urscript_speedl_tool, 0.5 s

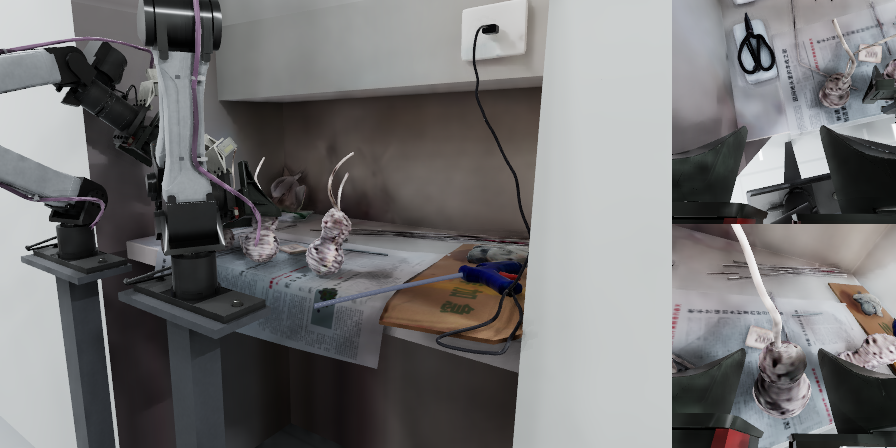R -141 169 906, 80 9 60, 59 -35 -73, 85. L -375 71 1000, 60 59 53, 66 0 -75, 86. Camera 258, 0 20 98, 100 0 0

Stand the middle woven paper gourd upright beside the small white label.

speedl(in_tool([0.083, -0.004, -0.012, 0.00, 0.09, 0.24]), a=5) # right
rq_move(7) # right
speedl(in_tool([0.000, 0.000, 0.000, 0.00, 0.00, 0.00]), a=5) # left
rq_move(0) # left
